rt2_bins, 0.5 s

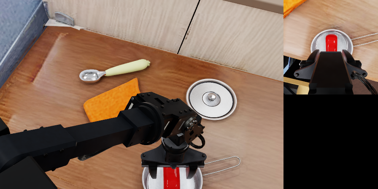R 253 -127 52, -2 -1 -100, 35 -94 1, 51. Camera 10 -167 614, 54 21 -81, 36 -93 0

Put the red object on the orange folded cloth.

0 128 128 128 128 129 126 29
